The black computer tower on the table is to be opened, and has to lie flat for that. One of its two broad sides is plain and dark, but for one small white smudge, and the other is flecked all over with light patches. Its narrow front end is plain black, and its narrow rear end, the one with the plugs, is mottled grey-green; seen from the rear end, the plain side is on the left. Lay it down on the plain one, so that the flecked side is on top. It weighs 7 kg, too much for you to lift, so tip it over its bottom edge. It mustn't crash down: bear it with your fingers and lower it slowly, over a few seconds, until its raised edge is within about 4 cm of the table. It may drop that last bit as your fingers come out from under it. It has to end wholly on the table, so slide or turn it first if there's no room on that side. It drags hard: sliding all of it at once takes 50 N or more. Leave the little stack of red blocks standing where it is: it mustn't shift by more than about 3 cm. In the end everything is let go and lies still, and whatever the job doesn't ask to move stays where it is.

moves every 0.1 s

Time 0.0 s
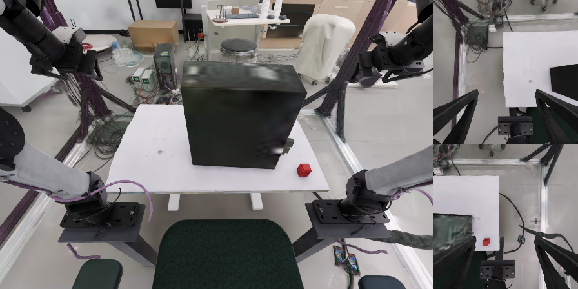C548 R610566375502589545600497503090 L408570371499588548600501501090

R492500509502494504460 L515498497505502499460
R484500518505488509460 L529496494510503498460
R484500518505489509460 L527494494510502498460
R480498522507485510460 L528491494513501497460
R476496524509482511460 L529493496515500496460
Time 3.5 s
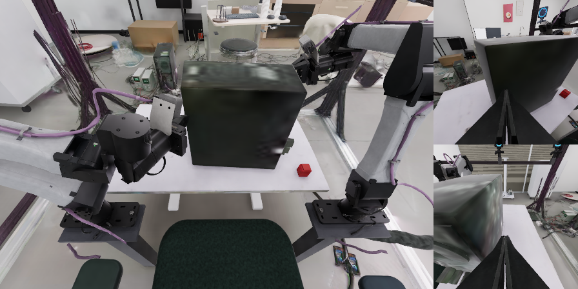C548 R555573396403525498498499600000 L483578345543509590590504456000

R490492497498497506500 L507486503502500497500
R493493498498498506500 L504486502501500497500
R495492499498498505500 L503486502501500497500
R496492499497499505500 L502487502501500497500
R496492499497499505500 L502489502
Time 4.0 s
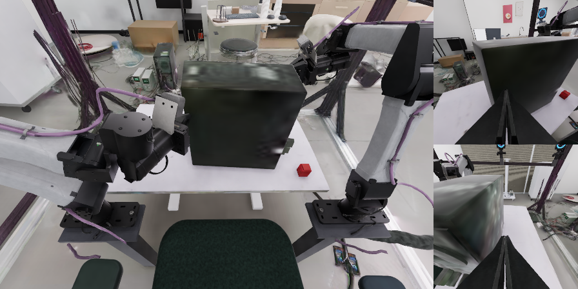C548 R554573395403524497496498600000 L484577345543508590590503456000

R496492498496499505500 L502490501
R496494498497499504500 L501491501
R497496498497499503500 L501494501
R499497498 L500497500
hold
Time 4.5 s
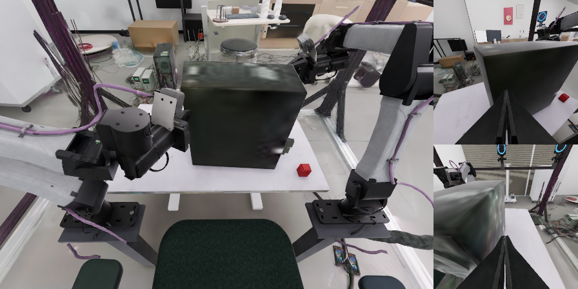C548 R553571395402520495495501600000 L485575346543506590590502457000

hold
hold
hold
hold
R501501492501500498500 L500500508499496500500
R501501483501500497500 L499500516499491500500
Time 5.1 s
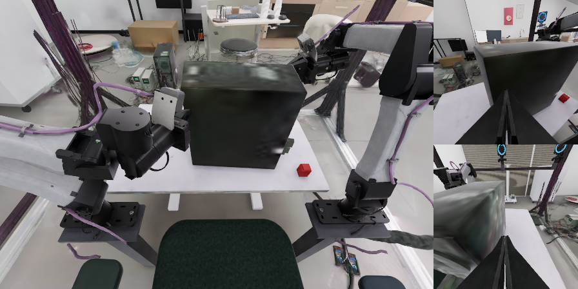C548 R553572394402520495495502600000 L485574347542506591591502458000

R501501478501500497500 L500501521499492500500
R500498476502500497500 L499502520499494500500
R498495478501499497500 L493501516499494499500
R496496479497498497500 L490497513500493497500
R495498480494498496500 L487496512501491497500
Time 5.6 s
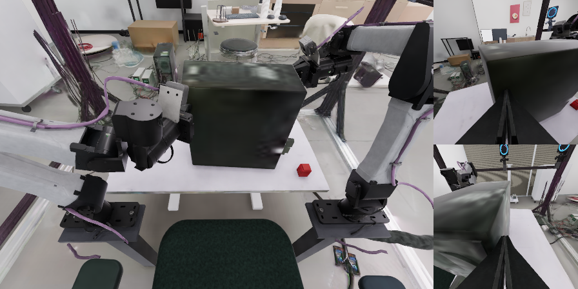C548 R552571388402520493494504600000 L484575352536508593593504464000

R495499478491498496500 L482495515501487497500
R497498474491499497500 L479494519501487497500
R497497469490500497500 L476493523500487497500
R499496463490501497500 L476493528499490497500
R500496458490501497500 L477492531499493497500
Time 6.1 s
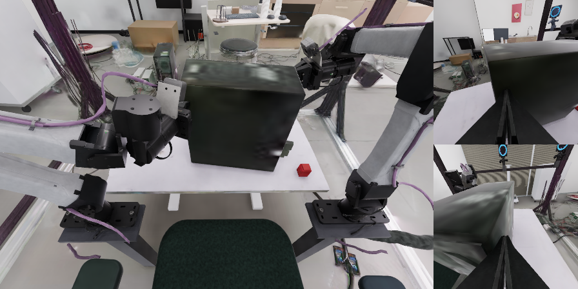C548 R552571384402519495496507600000 L482575356534509594594503466000

R500496459491501497500 L482492529499498497500
R500496463493501498500 L488492526499503497500
R500497467495501498500 L493493524500506498500
R501497470497501498500 L499492519500511498500
R502499478500502498500 L504493516501514499500
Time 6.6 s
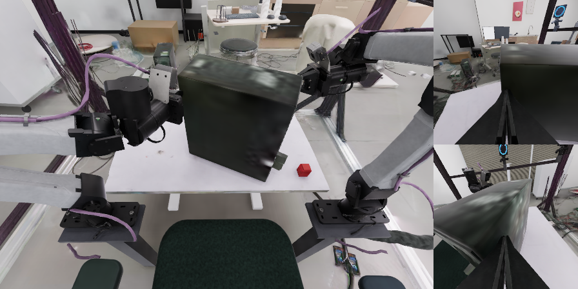C548 R553570373402520496498512599000 L477573366536510593593500464000

R502501482502503497500 L506492515502516499500
R502502489504503496500 L508492515502517499500
R502503496506503495500 L510492515503518499500
R502504505507504494500 L512492515503520499500
R502507508506505493500 L512491516504520499500
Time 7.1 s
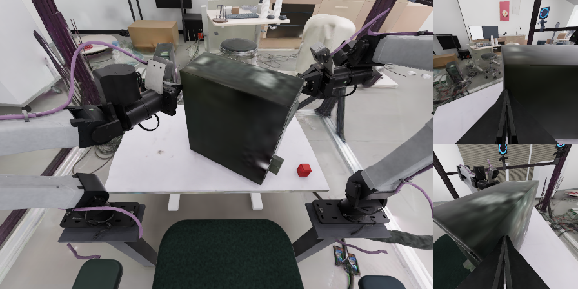C548 R554569370402522499501507600000 L476573373551511585586500448000

R502508512506505492500 L512489519504520498500
R503509516506505491500 L513489519505521498500
R502508510505505492500 L515490518505522498500
R501506504505504493500 L517491516505524498500
R500505496504503494500 L520492514505524498500
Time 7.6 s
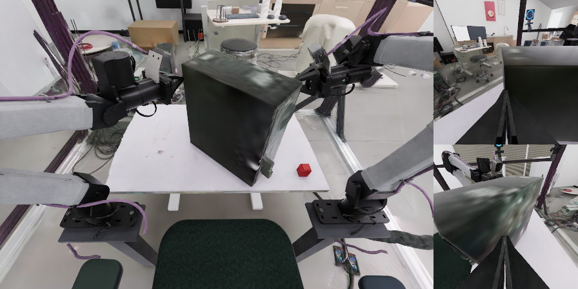C548 R554571373404527503505504600000 L476572384566510575575500434000

R499504489503503494500 L522493511505525498500
R498504485503503494500 L523497509504526499500
R497504485503503495500 L525499507503527499500
R496504486503502495500 L526501506503528499500
R496505487502503495500 L527502504502528499500
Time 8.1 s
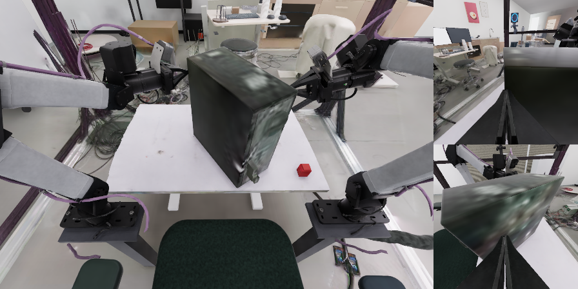C548 R552571366405530503504503600000 L479572393580507559560501420000

R495504488502503495500 L529504502501528499500
R494505488502503495500 L529506501501528499500
R493504490503503496500 L532507500500529499500
R493504491503503496500 L533508498500529499500
R493504491503504496500 L535509495499529499500
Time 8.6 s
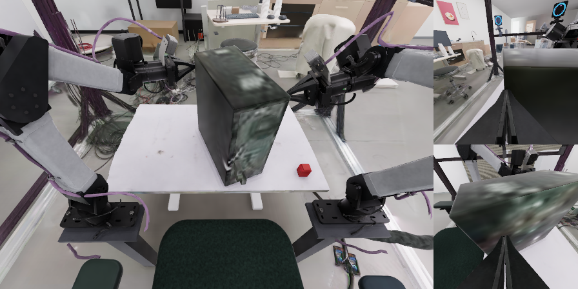C548 R548571360405532502503504600000 L484572402591505540540502408000

R493503492503504497500 L536510492498529498500
R492503493503505497500 L538511490497530498500
R492503494503505497500 L540512488497530498500
R491502495504505498500 L539512488496530499500
R490502496504505498500 L538513487495529499500
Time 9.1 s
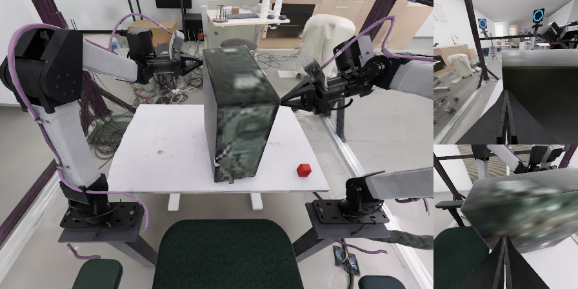C548 R544572353406534500502505600000 L491571409598501519519504402000

R489501498504506498500 L534513490494527499500
R489501499504506499500 L530514493493525499500
R491500502505507499500 L525514494492523499500
R493500505505507500500 L520514496492520499500
R496498508505507500500 L513513495492514500500
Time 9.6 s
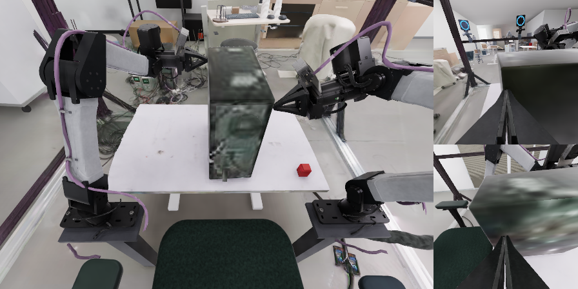C548 R540572350406535500502505600000 L495572413600499498498504400000

R499498509505506500500 L509512494493509500500
R500498509505506500500 L509511492494506501500
R501498508506505500500 L506511493494505501500
R502498507506505500500 L503511495494504501500
R503498506506504500500 L501511497494503501500
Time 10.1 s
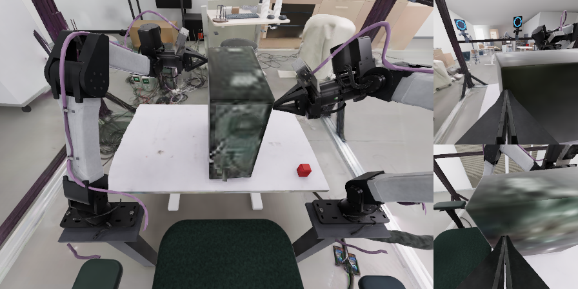C548 R540572350406535503505505600000 L495571413600498495495503400000

R503498506505504501500 L498512498494502501500
R503499506504503500500 L496511500494501501500
R503500505504503500500 L494512501494501501500
R503499505504503500500 L496512501494501501500
R503499505504503500500 L496512502494500501500
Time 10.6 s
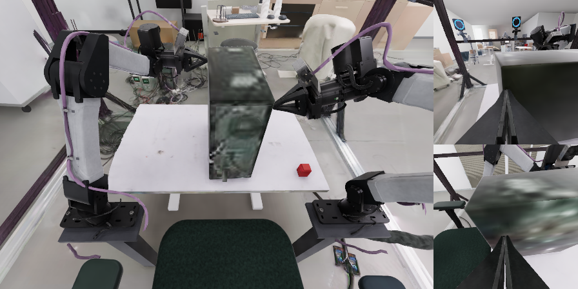C548 R540572350406535503505504600000 L494571412600498493494503400000

R503499505504503500500 L497511502495500501500
R503499505504503500500 L498511501495500501500
R502499505503503500500 L498511501495500501500
R501500504502502500500 L498512501494500501500
R501500503 L498511501495500501500
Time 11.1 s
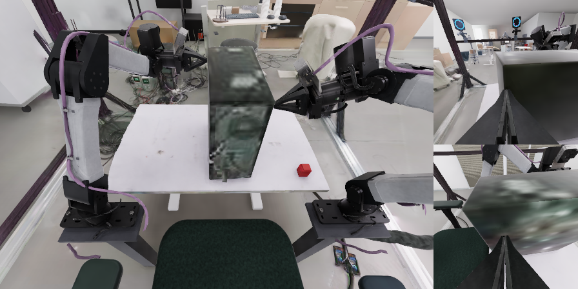C548 R540572351406535506507502600000 L494571412600498493494503400000

L498511501495500501500
L499510501496500501500
L500507500496500501500
L500504499
hold
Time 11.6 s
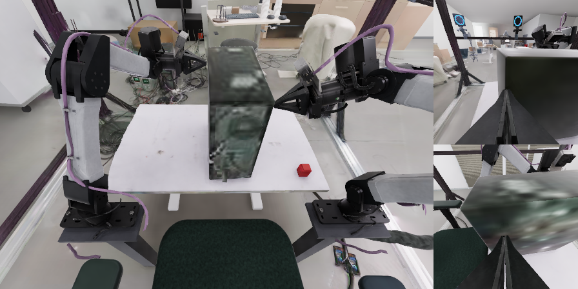C548 R541572351406535507508501600000 L493575413600499494494497400000

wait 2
L500498500
L500498500
L500498500
L500498500
L500498500
L500498500
L500498500
L500496487501504500500
L499495474501507500500
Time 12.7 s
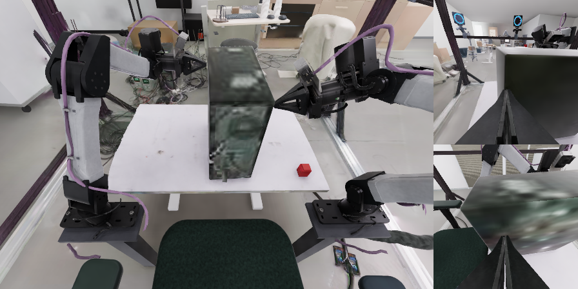C548 R541572351406535507508501600000 L493576411600499493493496400000

L504495475501506500500
L511489481503505499500
L519485486505504499500
L526486485505504499500
L530487484504504499500
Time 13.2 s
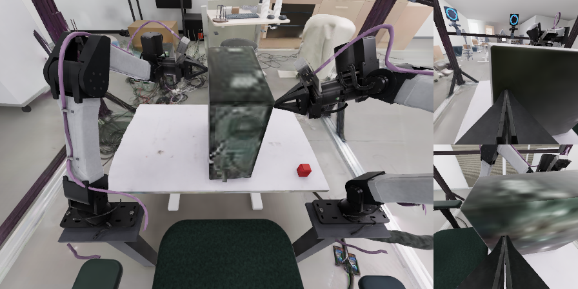C548 R541572351406535507508501600000 L495578407599499489489494401000

L536488481504504499500
L537488482504505499500
L538488482504505499500
L536488486504505499500
L533487489504506500500
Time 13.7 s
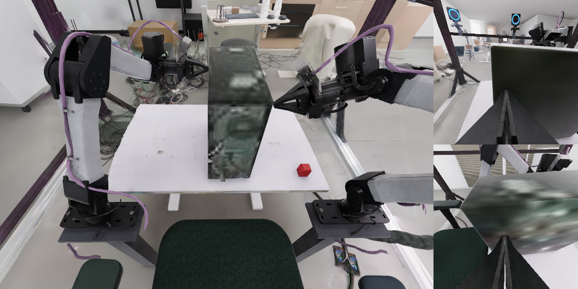C548 R541572351406535507508501600000 L496577408600500491491494401000

L529488492504506500500
L525487494505505499500
R500500504500499502500 L520487494506504499500
R500499509500498503500 L516487495506503499500
R500499513500497505500 L509487498506501499500
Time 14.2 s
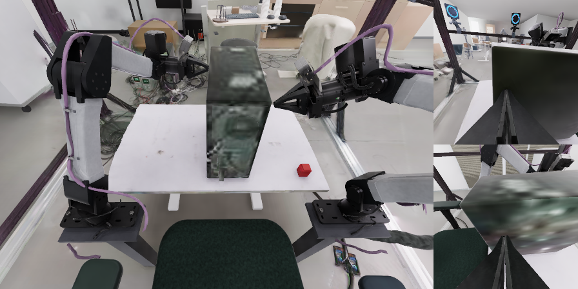C548 R541572352406534507508502600000 L497577409599501489490492401000

R498498516501496505500 L502486501506500498500
R498494515503495506500 L490486502506500498500
R497491515504495507500 L477486502506500498500
R498488516505495508500 L476487490505503499500
R497485517505495508500 L477488479505506499500
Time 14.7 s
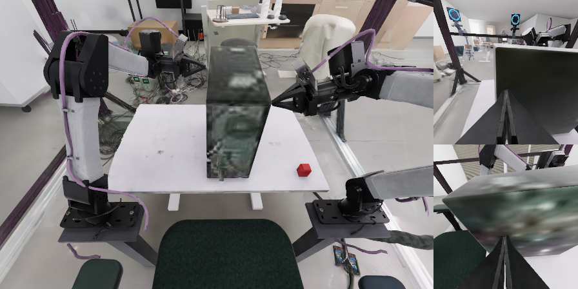C548 R541575358404529503505506600000 L491577410599500490490494401000

R498485517505495508500 L485487468505507499500
R497485517505495508500 L490485464506507499500
R498487516505495508500 L491486466507505499500
R498487517505495507500 L491488469507504499500
R498487517505495507500 L490490471507502500500
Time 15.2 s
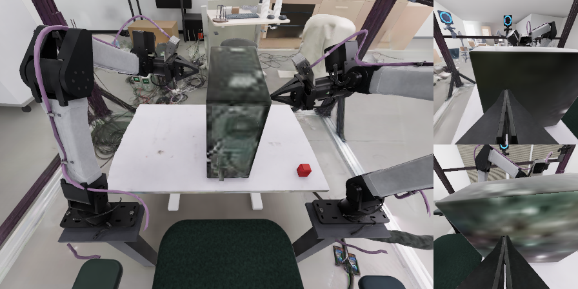C548 R541574363403523500501507600000 L488575400599500485485498401000

R498487517505495507500 L489491472507501500500
R499489517505495507500 L489491470507499500500
R499490512505496506500 L492492477506501502500
R499490513505496506500 L492493476505501503500
R499489513504496506500 L490494473503501505500
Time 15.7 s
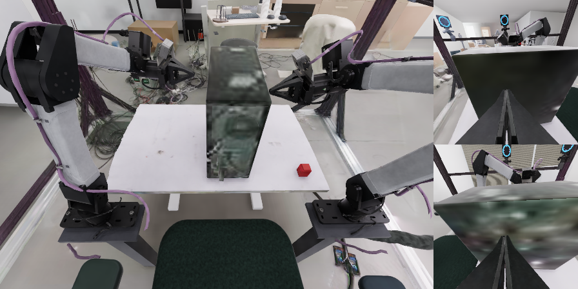C548 R541572369401517496497505600000 L484574391599501486486504401000

R499491515503496506500 L487493468501501506500
R499491513503497505500 L487493469500501506500
R499491511503497504500 L488498468497502506500
R499491510502498504500 L489505470494502506500
R499492510502498503500 L491507472492502506500
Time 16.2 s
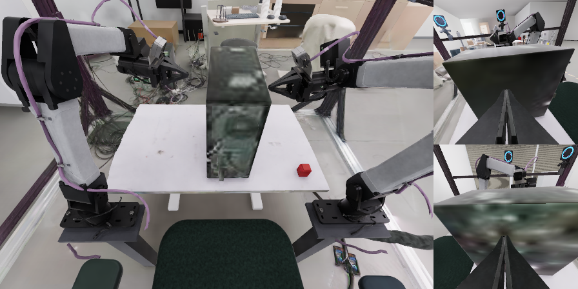C548 R541571372401513494494503600000 L481571384599506486485508401000

R500494508501498503500 L492504476493501505500
R500495507 L494500481495501503500
R500495507 L494498484496501503500
R499494507 L495498484495500503500
R499494508501499502500 L495497484495500503500
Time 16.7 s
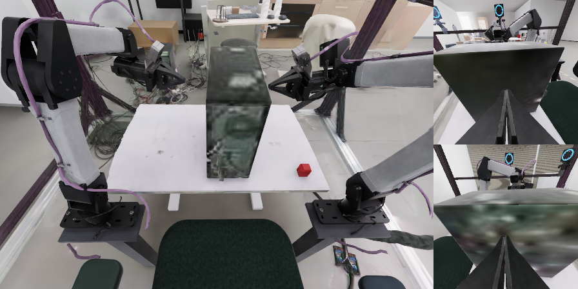C548 R541571373401511493493503600000 L478573378598510484484502401000

R499495508 L495496485496500502500
R499495507 L496493488497500501500
R500496506 L497493489
R500496506 L498493490
R500496506 L498493491
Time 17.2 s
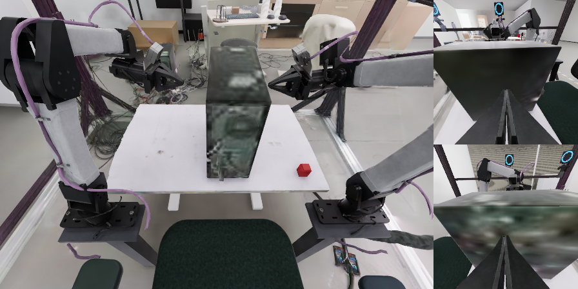C548 R541571374401510492493502600000 L478574377598511484484501401000

R499497505 L499493492
R499498502 L499493492
L499494493
L499496495
L499499498
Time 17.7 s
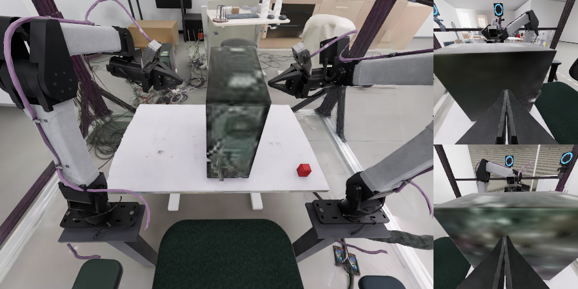C548 R541570375401509492492502600000 L477572375598511484484499401000

hold
hold
hold
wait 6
R505502486
R509503472
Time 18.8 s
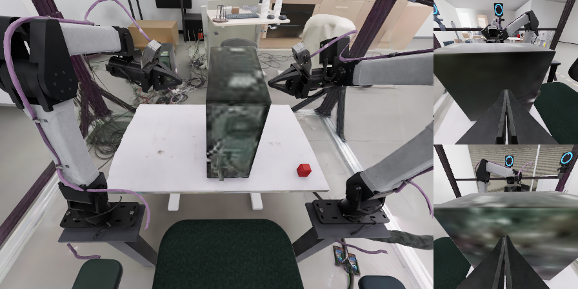C548 R541570374401509492492502600000 L477571375598511484484499401000

R513505459501500501500
R509506452501497501500
R502508452501494501500
R497511452499492501500
R489513451498491499500
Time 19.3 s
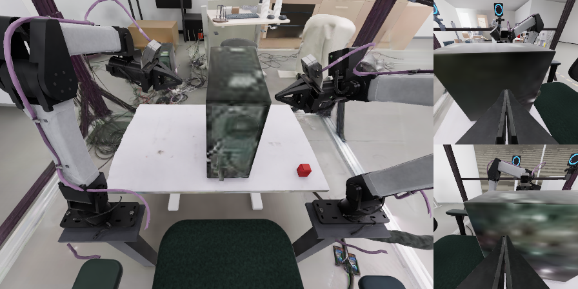C548 R543572357401509488488501599000 L477571375598511484484499401000

R483510452499490497500
R480506458500491496500
R481507475500496496500
R483510489498501496500
R487508500500504497500
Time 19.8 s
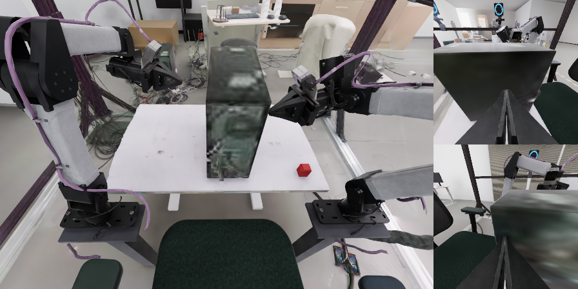C548 R536573344404510475475501597000 L477572375598511484484499401000

R490505504502505498500
R491504504503505498500
R489505502503506498500
R487505500504506499500
R485506498504506499500
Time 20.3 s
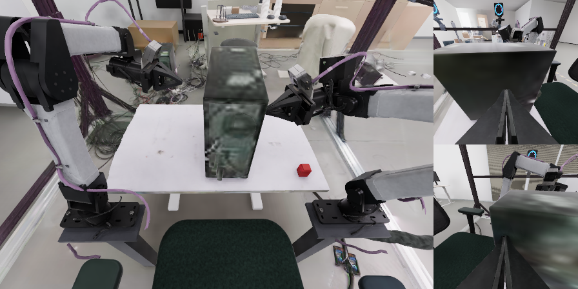C548 R533572344403511477477499597000 L477572375598511484484499401000

R486506499503506499500
R487506500502507498500
R489506503502508498500
R491506505502508498500
R495507502500505498500
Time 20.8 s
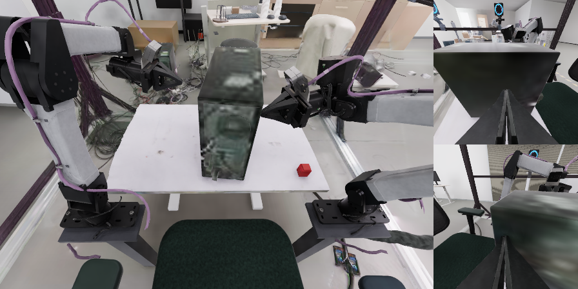C548 R530572342403511477477499597000 L477572375598511484484499401000

R498509497498502498500
R507509496498502498500
R517509495498502498500
R522511505499509499500
R525513513501514500500
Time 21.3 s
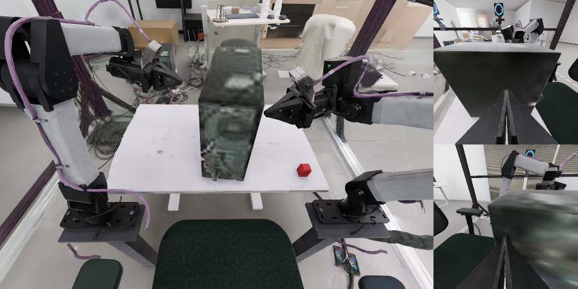C548 R535573343402511482482500598000 L477572375598511484484499401000

R522511524500516499500
R517504532499516498500
R514498536499516497500
R509498527499512498500
R504496523500511498500
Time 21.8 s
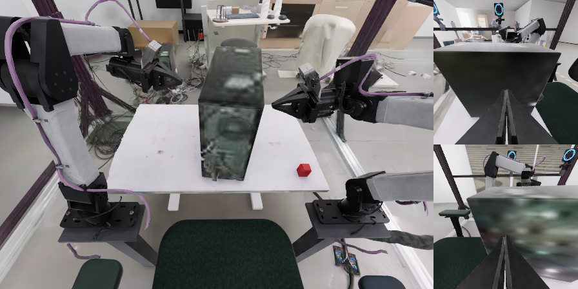C548 R540573352401512497497501600000 L477572375598511484484499401000

R501496520499510498500
R499494522500510499500
R499493522501509499500
R500494519501509500500
R500494517502508500500
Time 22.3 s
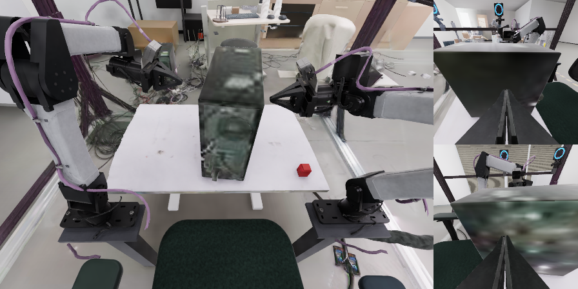C548 R540572358401513504504504600000 L477572375598511484484499401000

R500493515502508500500
R500493516503508500500
R500493515503507500500
R500494513503506500500
R501496510502505500500
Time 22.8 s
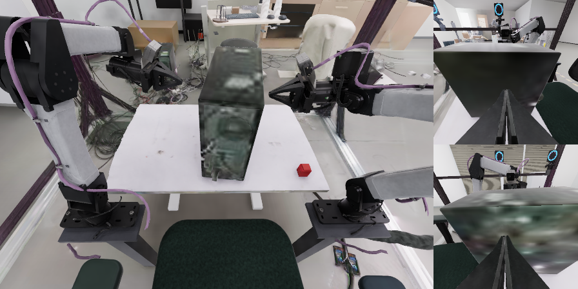C548 R539571361401513509509503600000 L477572375598511484484499401000

R501497508502505500500
R501497506502504500500
R501497506502504499500
R501497505502504499500
R501498505502504499500
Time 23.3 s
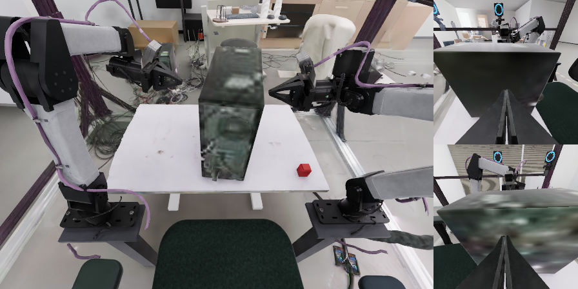C548 R539570363401513511511503599000 L477572375598511484484499401000

R501500503501503500500
R501500502
hold
hold
hold
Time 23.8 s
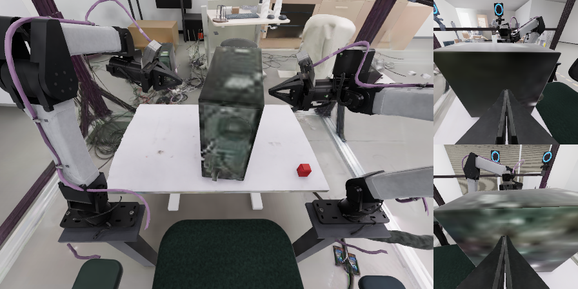C548 R540570364402513513514502599000 L477572375598511484484499401000

hold
hold
R501502499
R501503499
R500503499
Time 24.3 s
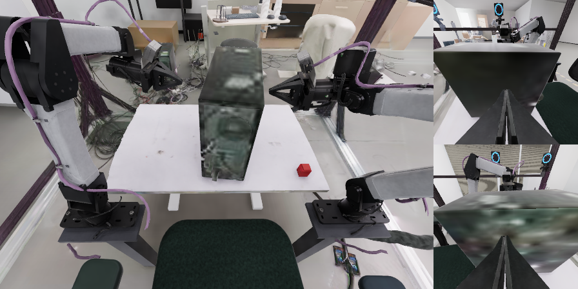C548 R540570364402513513514501599000 L477572375598511484484499401000

hold
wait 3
R493500499500497499500 L500500499
R485500498500495499500 L499500498
R481500500500496499500 L499500498
R479498502501497499500 L499500498
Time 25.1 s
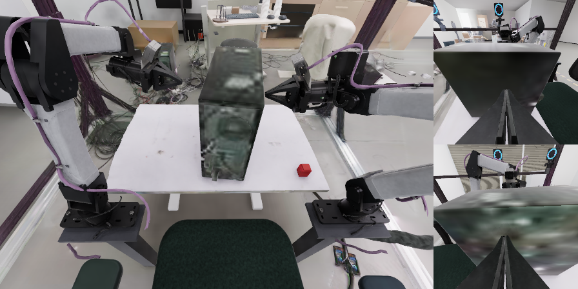C548 R536572362401514509510504599000 L477572375598511484484499401000

R484493508504501500500 L500500498
R489489513506504500500 L500500497
R487486515506506500500 L499500498
R483484515506507499500 L499500498
R478486512504506498500 L499500498
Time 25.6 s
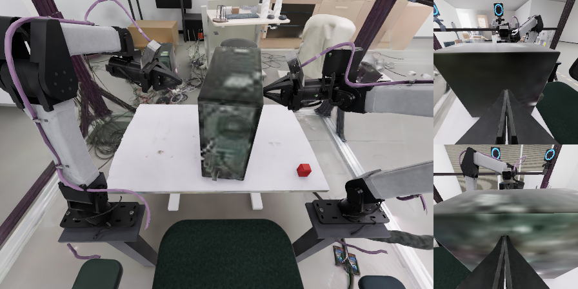C548 R533571365402515514515501599000 L477572375598511484484500401000

R472486509502505497500 L498500498
R464487504500502497500 L498501499
R459487506500503496500 L497501500
R460490509499504496500 L497502501499499500500
R462493512499506496500 L498501501
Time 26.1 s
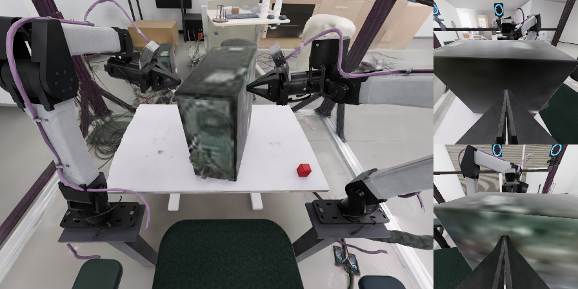C548 R522566362402519510511502599000 L476572374598511484484499401000

R465495517499509496500 L495501501500498500500
R467497519499510495500 L492503501500497500500
R468497522500512495500 L488504501498496500500
R468497524501512496500 L487504501498495500500
R470496526502513497500 L487504499497495500500
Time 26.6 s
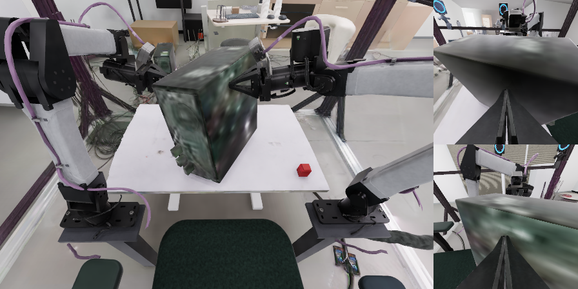C548 R510564361403522507508504600000 L472574376599511489489496401000

R471495526502512498500 L487504498495495501500
R472493525503512498500 L486502498496495501500
R471492524503511499500 L486500498497495501500
R470493522504510500500 L485502496496495502500
R468495518503508500500 L485503495495495502500
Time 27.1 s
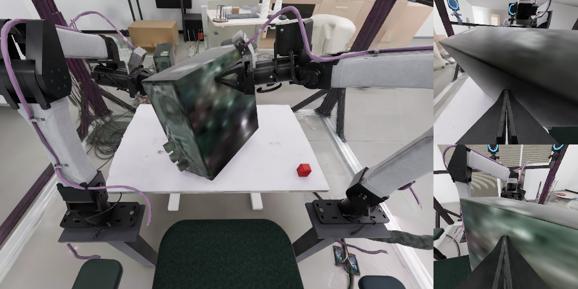C548 R502562365404523513514504599000 L465577379599511497498491400000

R466497515503506500500 L485502494495495502500
R465500511502504501500 L486502493495496501500
R473498507502502501500 L487501492495496501500
R481497503502501502500 L489499492495495500500
R500495499 L490498492494495498500
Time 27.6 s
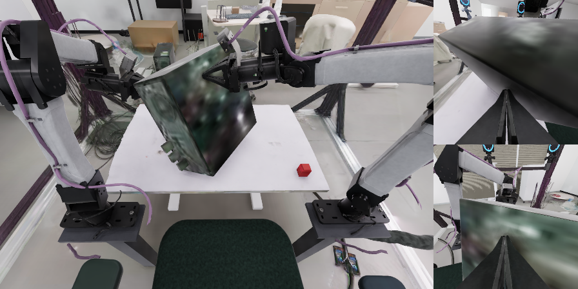C548 R493561368404523517518502598000 L457581380599513505507486401000

R516492498 L488498494495494498500
R531491496 L487497497495494498500
R541491494 L488498497496494498500
R542491493 L490497497496495498500
R540497491501497500500 L493496497497495496500
